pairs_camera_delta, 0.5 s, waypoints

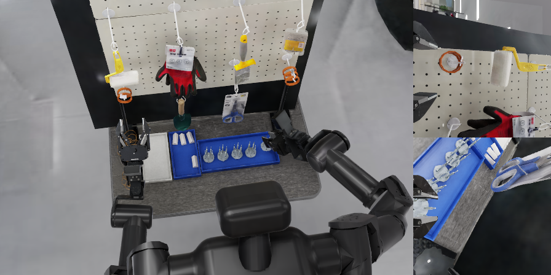R 220 2 1843, -47 -14 87, 74 -60 30, 27. L -230 -50 1618, -7 -100 -1, 100 -7 6, 62. Camera 1761, 0 -46 -89

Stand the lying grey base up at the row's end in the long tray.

R: position x=-1 y=+3 z=+6 rotation rx=-0.1 ry=-0.1 rz=+0.0 grip=-27 | L: position x=-13 y=-7 z=-6 rotation rx=+2.4 ry=-0.4 rz=-2.6 grip=-1
